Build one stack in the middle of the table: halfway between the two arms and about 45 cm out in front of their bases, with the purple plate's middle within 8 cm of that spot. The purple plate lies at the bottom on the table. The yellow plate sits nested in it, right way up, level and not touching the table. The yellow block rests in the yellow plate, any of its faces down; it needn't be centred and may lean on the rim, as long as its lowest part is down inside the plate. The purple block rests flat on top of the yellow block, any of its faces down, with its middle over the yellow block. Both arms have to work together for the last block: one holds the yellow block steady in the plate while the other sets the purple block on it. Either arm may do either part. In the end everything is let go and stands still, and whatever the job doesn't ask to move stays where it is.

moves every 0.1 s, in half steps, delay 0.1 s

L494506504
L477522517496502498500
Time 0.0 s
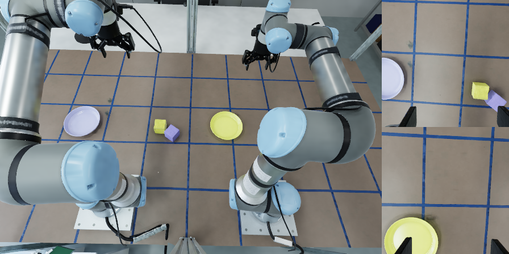C562 R581675421507600498600493499088 L431640401494600506600506503088

L448546534492506498500
L410576554488508495500
L369608570484512493500
L327640578479516487500
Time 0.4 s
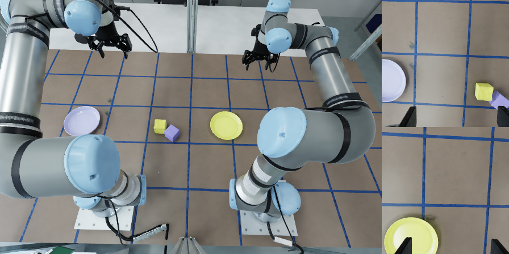C562 R581675421507600498600493499088 L426645405495600503600505501088

L289668576477518483500
L326638556483514485500
L302654545483516481500
L279672528485516477500
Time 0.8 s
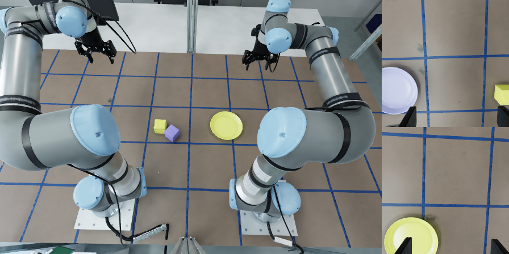C562 R581675421507600498600493499088 L404662414501600495600499494088

L321640516487514481500
L294662499489516476500
L275678478491516472500
L319644476493512476500
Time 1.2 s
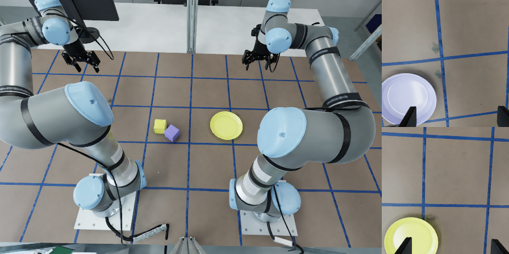C562 R581675421507600498600493499088 L380680416509599488599490488088

L300662457497514472500
L295672435499514470500
L337638443501510476500
L330648426503510474500
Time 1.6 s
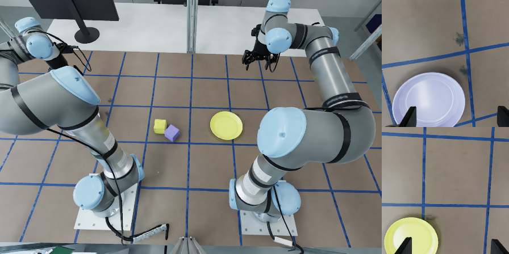C562 R581675421507600498600493499088 L356700412519597485596478483088

L338648413505510472500
L339652401509510472500
L353644397509510474500
L380624405511508477500
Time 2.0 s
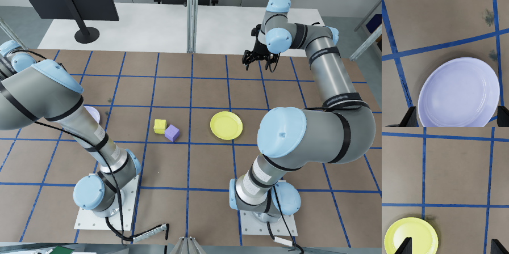C562 R581675421507600498600493499088 L336717403529595486592468479088

L413592426509506482500
L446560450505504488500
L469536471504502492500
L483520485
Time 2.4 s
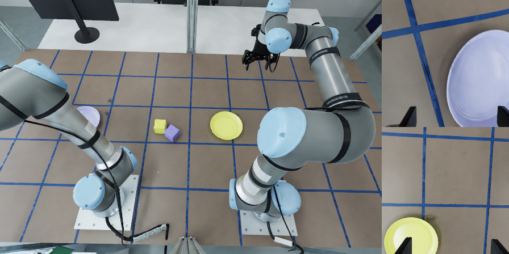C562 R581675421507600498600493499088 L324729393537592488589462475088

L492510492
L496506496
hold
hold
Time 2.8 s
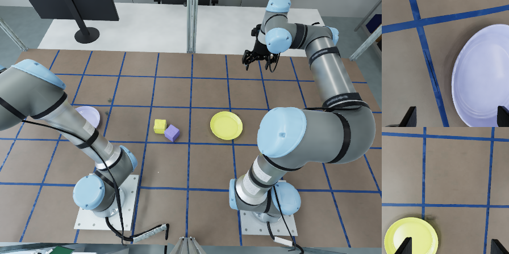C562 R581675421507600498600493499088 L323731392538592489588460474088

hold
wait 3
L506508504500500502460
L510516508500500502460
L514524509500500502460
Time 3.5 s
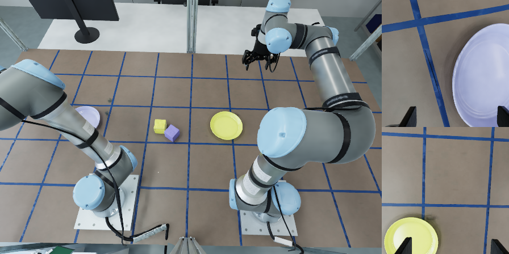C562 R581675421507600498600493499088 L323731392538592489588461474088

L519530511
L521534511500500500468
L521538511500500500483
L520538509500500500493
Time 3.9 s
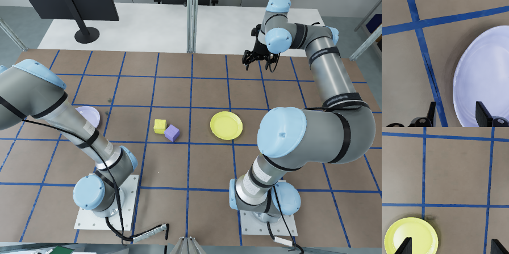C562 R581675421507600498600493499088 L325735393537592489588461474048

L520540507500500500493
L518540503
L518540501
L516538499500500500490
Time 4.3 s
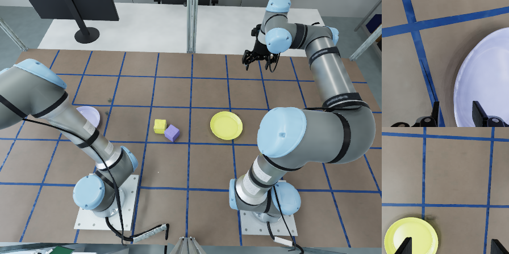C562 R581675421507600498600493499088 L327739394537592489588461474040

L516534497500500500490
L512528497500500500482
L510524498500500500482
L508516500500500500470
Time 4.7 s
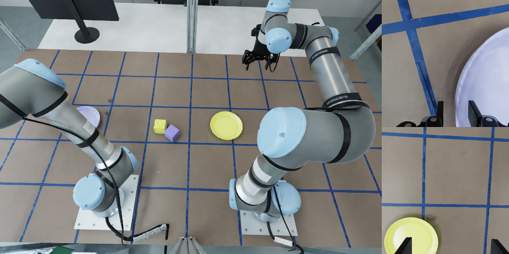C562 R581675421507600498600493499088 L329744393537592489588461474031

L504510500500500500471
L504506500500500500478
L502502500500500500479
L502500500500500500493
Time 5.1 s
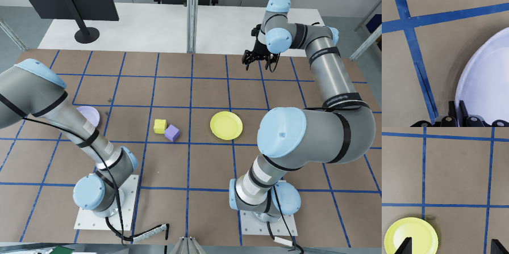C562 R581675421507600498600493499088 L329745393537592489588461474007

L502500500500500500494
L502500500500500500494
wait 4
L502488500
L502474500
L502450500
L500428502
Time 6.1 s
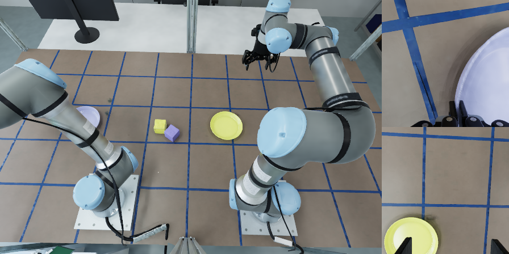C562 R581675421507600498600493499088 L330744393538592489588461474006

L498422502
L498424502
L498444502
L496462502
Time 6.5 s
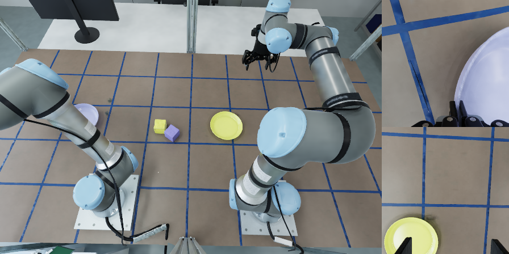C562 R581675421507600498600493499088 L330737393538592489588461474006

L496476502
L496486502
L498490500
L498492500
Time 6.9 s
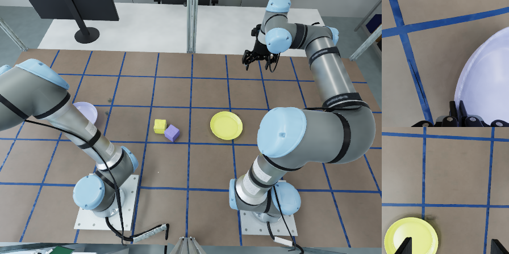C562 R581675421507600498600493499088 L330734393538592489588461474006

L498494500
L498496500
hold
hold
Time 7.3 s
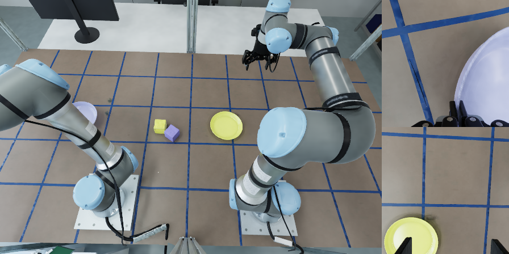C562 R581675421507600498600493499088 L330733393537592489588461474006

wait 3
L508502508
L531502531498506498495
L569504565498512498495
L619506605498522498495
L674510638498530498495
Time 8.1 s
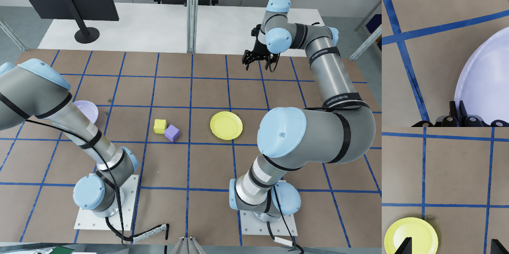C562 R581675421507600498600493499088 L333732397537592488588461472006

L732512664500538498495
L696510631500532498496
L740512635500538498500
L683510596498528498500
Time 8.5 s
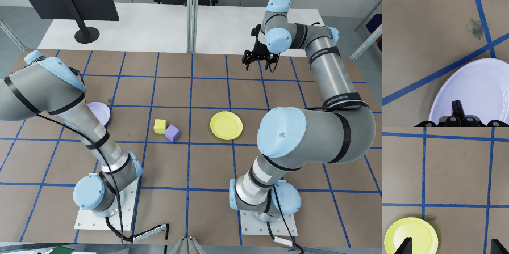C562 R581675421507600498600493499088 L355733414536592483583460461001

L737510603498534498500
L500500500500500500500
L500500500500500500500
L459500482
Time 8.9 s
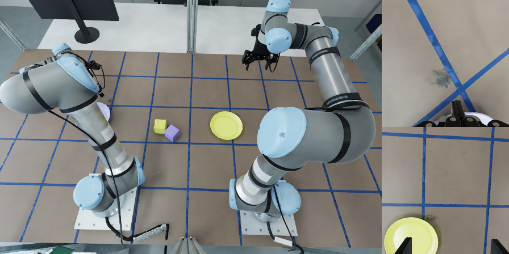C562 R581675421507600498600493499088 L375734424534592479578460452001

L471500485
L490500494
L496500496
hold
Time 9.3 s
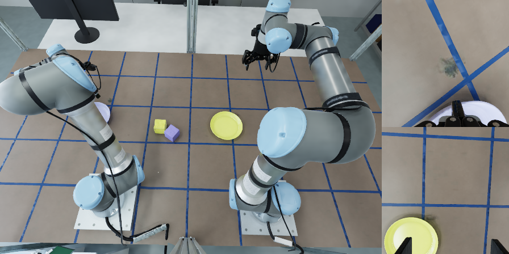C562 R581675421507600498600493499088 L370734422534592480579460454001

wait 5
L459494484
L371482440500502502500
L291468391
L309470399
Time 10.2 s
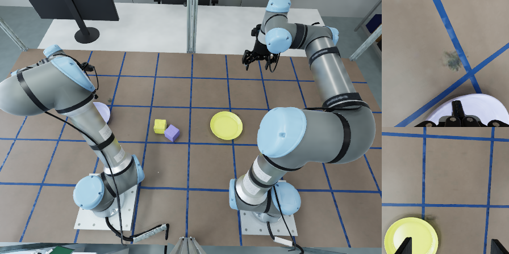C562 R581675421507600498600493499088 L365733419534592480579460454001

L319468396500504500500
L379478425
L424484451
L457490474
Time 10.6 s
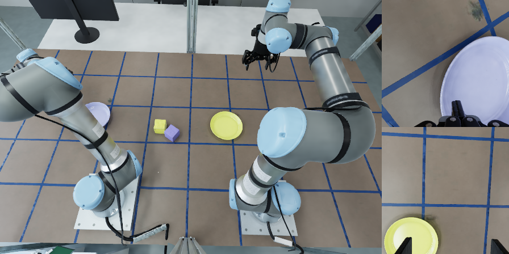C562 R581675421507600498600493499088 L343730408534592479579460453001

L479494487
L490496494
L496498498
hold
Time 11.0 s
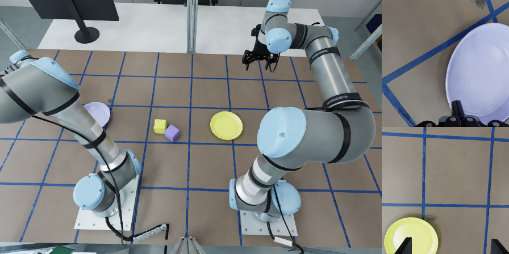C562 R581675421507600498600493499088 L339729405534592479578460452001

hold
L502500504
L504500504
L504500502
L504502502
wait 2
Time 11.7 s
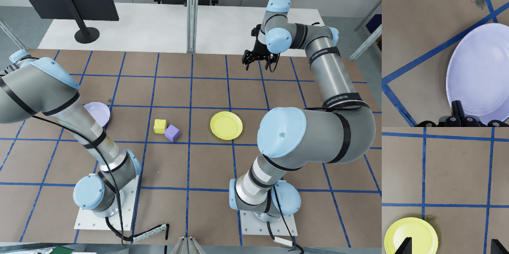C562 R581675421507600498600493499088 L339729405534592479579460452001

hold
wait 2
L500502498500500500540
L500504500500500500540
L504514504500500500540
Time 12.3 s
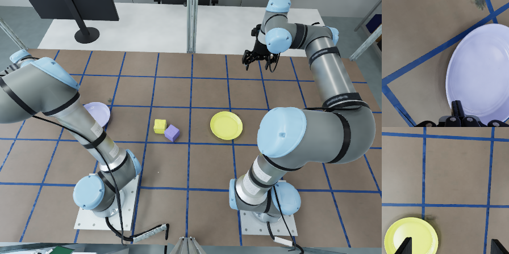C562 R581675421507600498600493499088 L339729405534592479579460452001

L506524506500500500539
L510534510500500500525
L515540511500500500510
L517542511
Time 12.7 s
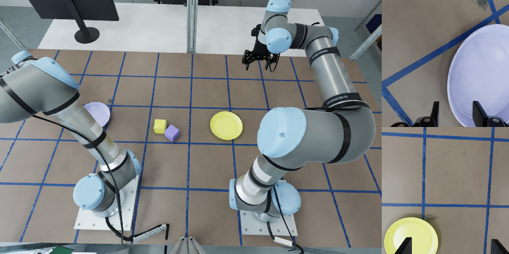C562 R581675421507600498600493499088 L340731406534592479579461452041

L517544511
L516544507
L516546505
L516546501
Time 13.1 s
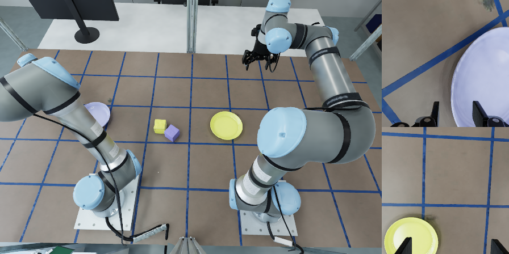C562 R581675421507600498600493499088 L342736407533592480579461452041

L518546497
L516542495500500500490
L514538493500500500490
L512530495500500500482
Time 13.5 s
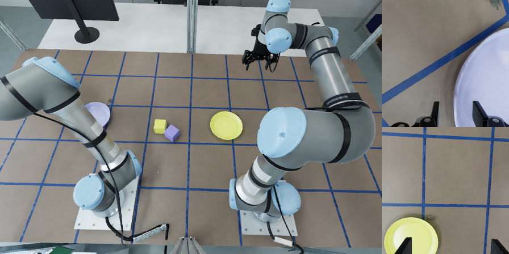C562 R581675421507600498600493499088 L344741407533592480579461452041

L510524496500500500482
L506516498500500500469
L504512498500500500470
L502506500500500500477
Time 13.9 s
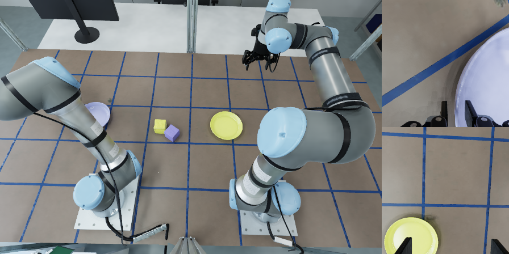C562 R581675421507600498600493499088 L345744406533592480579461452023

L502504500500500500478
L502502500500500500493
L502502500500500500495
L502502500500500500495
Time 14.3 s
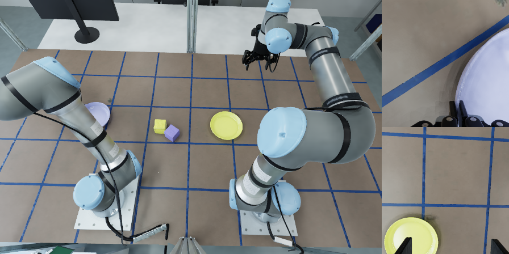C562 R581675421507600498600493499088 L345745406533592480579461452006

L502502500500500500495
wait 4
L502488500
L502476500
L502452500
L500430500
L498424502
L498426502
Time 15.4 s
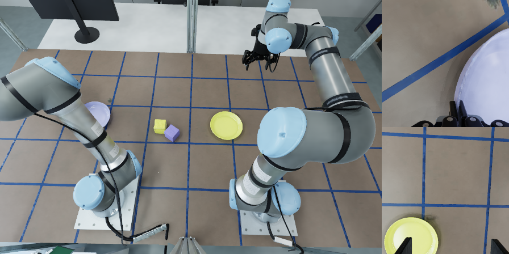C562 R581675421507600498600493499088 L345741406534592480579461452005

L498444502
L498462500
L498476500
L498486500
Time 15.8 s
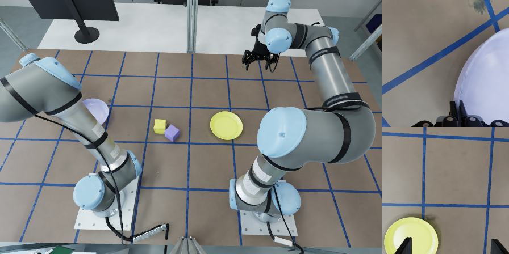C562 R581675421507600498600493499088 L346734406534592480579461452005

L498492502
L496494502
L496494502
L498496502
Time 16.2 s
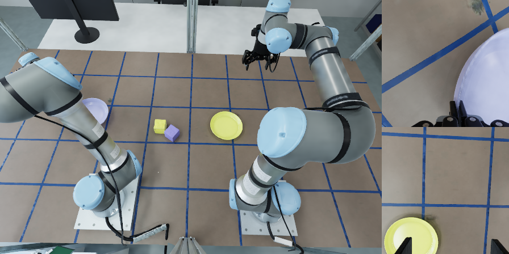C562 R581675421507600498600493499088 L345733406533592480579461452005

hold
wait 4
L512502507
L545504532498506498496
L599506566498512498496
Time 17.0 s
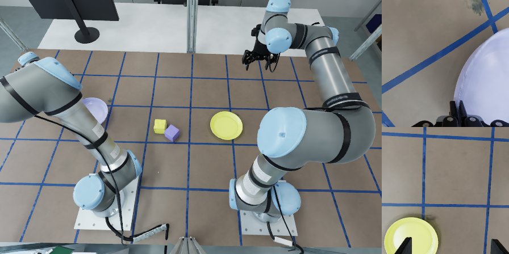C562 R581675421507600498600493499088 L345732406533592480579461452005

L667510603498520496496
L740514629498528496496
L707512607498524496496
L761512612498528496496
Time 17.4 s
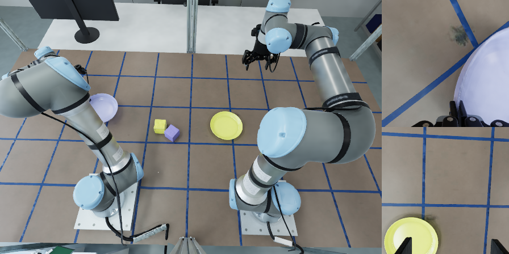C562 R581675421507600498600493499088 L362733417532592477575460447005

L698510577498520496496
L762512580498526496496
L705510557498520496496
L777512556496528496496
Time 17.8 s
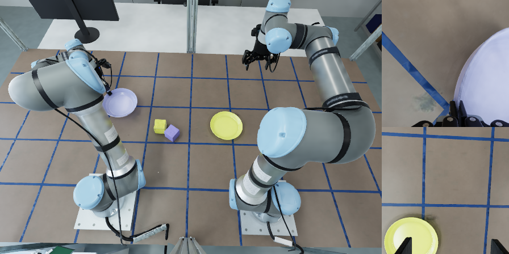C562 R581675421507600498600493499088 L390734429531591473568459440005

L716510536496522498496
L786512527496528496496
L721510514496522498496
L782512499496526496496
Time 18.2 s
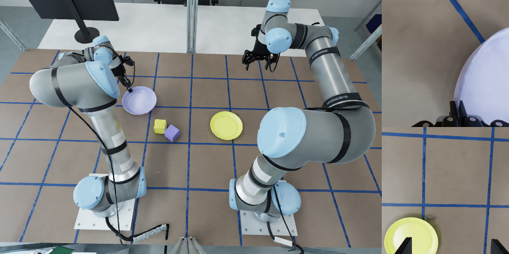C562 R581675421507600498600493499088 L419735434529590469561457433005

L718510494496520498496
L767510474494526496496
L703508475496520498496
L738508457494522498496
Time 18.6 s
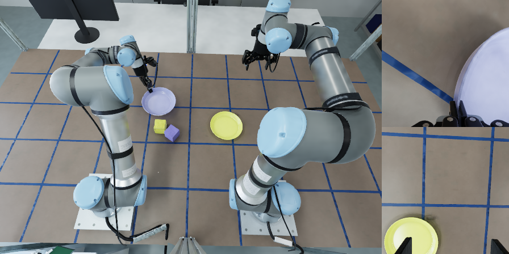C562 R581675421507600498600493499088 L449736434527590465554456428005

L748508441494524498496
L698508449496518498496
L686508444496518498496
L642506452496514498496
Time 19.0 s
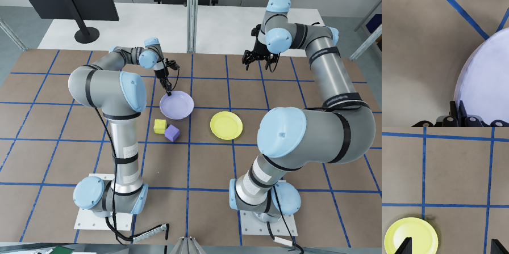C562 R581675421507600498600493499088 L476736429524589461547454424005

L598506464498510498496
L561506477498506500496
L533504486
L516504493
